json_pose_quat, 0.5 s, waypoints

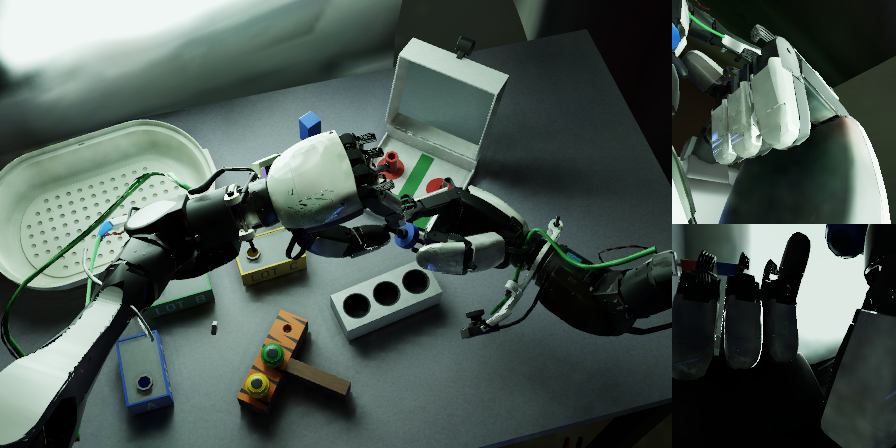R 373 -71 186, 18 68 71, -93 -12 36, 44, tips 41 108 70, 45 38 75, 24 75 5, 38 73 -10, 51 70 -25. L 377 -45 220, -64 -56 -52, 7 -72 69, 6, tips 35 -85 71, 37 -52 73, 22 -73 12, 37 -72 -1, 51 -71 -14. Camera -18 164 1008, 46 -17 -87, -35 -94 0
{"right": {"position": [0.373, -0.071, 0.186], "rotation": [0.560, -0.145, 0.353, 0.735], "gripper": 0.044, "thumb": [0.041, 0.108, 0.070], "index": [0.045, 0.038, 0.075], "middle": [0.024, 0.075, 0.005], "ring": [0.038, 0.073, -0.010], "little": [0.051, 0.070, -0.025]}, "left": {"position": [0.377, -0.045, 0.220], "rotation": [0.360, 0.867, -0.096, -0.331], "gripper": 0.006, "thumb": [0.035, -0.085, 0.071], "index": [0.037, -0.052, 0.073], "middle": [0.022, -0.073, 0.012], "ring": [0.037, -0.072, -0.001], "little": [0.051, -0.071, -0.014]}}

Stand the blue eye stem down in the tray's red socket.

{"right": {"position": [0.374, -0.069, 0.190], "rotation": [0.560, -0.143, 0.352, 0.736], "gripper": 0.046, "thumb": [0.041, 0.107, 0.070]}, "left": {"gripper": 0.000}}
